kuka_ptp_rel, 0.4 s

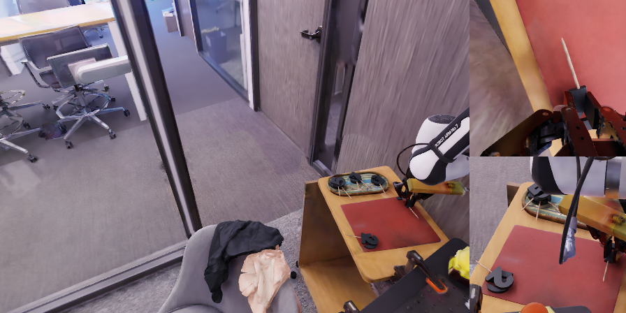R joints -57 43 11 -123 -35 164 25, 389 -342 26, -2 0 -100, 65 76 -1, 18. Camera 64 439 839, 71 -31 -64, -47 -88 -10

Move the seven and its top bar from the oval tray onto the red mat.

PTP_REL {A1 0.00, A2 0.07, A3 -0.01, A4 0.06, A5 0.06, A6 -0.03, A7 -0.12}
GRIP(0.0)
